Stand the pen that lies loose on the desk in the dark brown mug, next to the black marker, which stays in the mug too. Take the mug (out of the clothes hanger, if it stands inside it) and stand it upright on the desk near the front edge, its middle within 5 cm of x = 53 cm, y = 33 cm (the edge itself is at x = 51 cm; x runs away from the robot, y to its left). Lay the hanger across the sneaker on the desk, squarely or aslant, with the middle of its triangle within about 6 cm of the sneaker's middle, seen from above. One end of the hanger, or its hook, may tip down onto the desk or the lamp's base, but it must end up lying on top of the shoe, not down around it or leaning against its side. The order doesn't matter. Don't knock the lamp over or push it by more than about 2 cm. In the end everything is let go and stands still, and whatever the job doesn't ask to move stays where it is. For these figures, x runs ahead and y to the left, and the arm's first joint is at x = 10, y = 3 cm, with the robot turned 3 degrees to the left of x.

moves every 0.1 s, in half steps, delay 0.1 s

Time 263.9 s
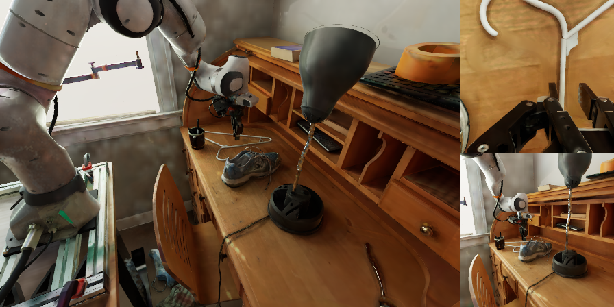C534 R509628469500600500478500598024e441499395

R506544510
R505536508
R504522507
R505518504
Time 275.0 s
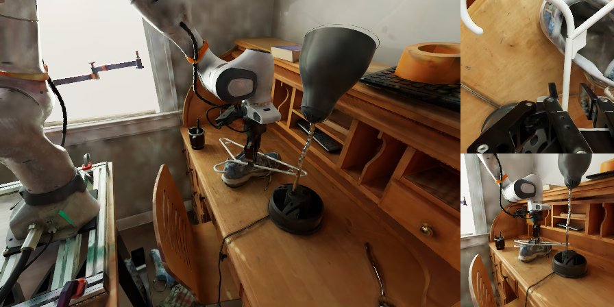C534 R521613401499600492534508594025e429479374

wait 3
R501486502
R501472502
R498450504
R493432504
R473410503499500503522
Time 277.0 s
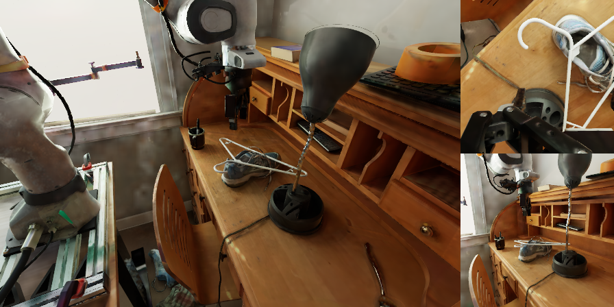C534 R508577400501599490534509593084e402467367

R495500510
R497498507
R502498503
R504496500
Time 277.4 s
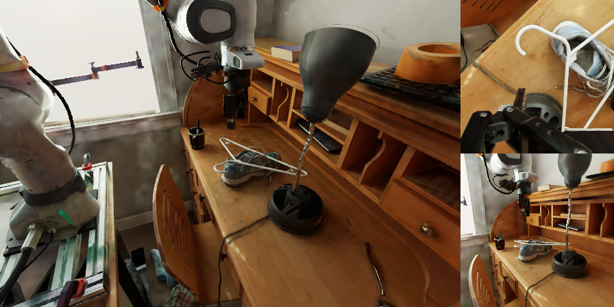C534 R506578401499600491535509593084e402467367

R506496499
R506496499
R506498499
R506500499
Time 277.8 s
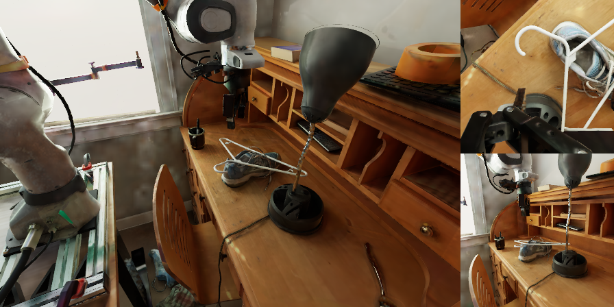C534 R507577401499600491535509593084e402467367

R503500498
hold
hold
hold
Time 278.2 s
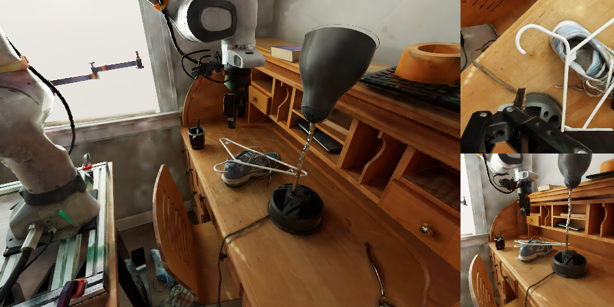C534 R507577401499600491535508593084e402467367

hold
hold
hold
hold
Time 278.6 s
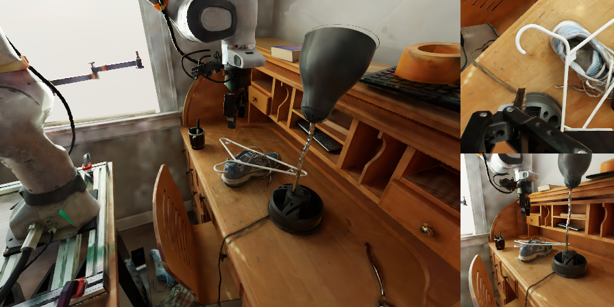C534 R507577401499600491534508594084e402467367

hold
hold
hold
hold
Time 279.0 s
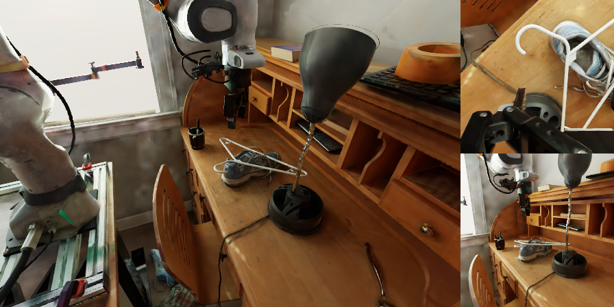C534 R507577401499600491534509594084e402467367

hold
hold
hold
hold
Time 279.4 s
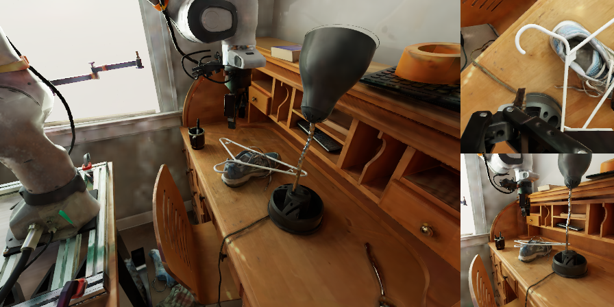C534 R507577401499600491534509594084e402467367

done
